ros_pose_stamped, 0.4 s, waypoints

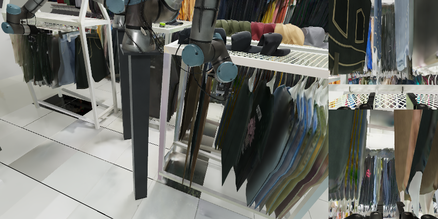R 435 -411 -130, 49 79 -37, -85 53 0, 20. L -587 640 -82, 64 75 -15, -76 65 0, 45. Camera -152 -1201 197, 29 81 -51, 95 -29 7
right_pose: {position: {x: 0.4352, y: -0.4107, z: -0.1298}, orientation: {x: -0.402, y: 0.724, z: 0.272, w: 0.490}}
right_gripper: {position: 0.0201}
left_pose: {position: {x: -0.5867, y: 0.6400, z: -0.0816}, orientation: {x: -0.318, y: 0.689, z: 0.270, w: 0.592}}
left_gripper: {position: 0.0455}

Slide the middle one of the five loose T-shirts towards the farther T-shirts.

right_pose: {position: {x: 0.4026, y: -0.3833, z: -0.1285}, orientation: {x: -0.404, y: 0.724, z: 0.272, w: 0.489}}
right_gripper: {position: 0.0197}
left_pose: {position: {x: -0.5863, y: 0.6129, z: -0.0611}, orientation: {x: -0.320, y: 0.697, z: 0.267, w: 0.583}}
left_gripper: {position: 0.0451}
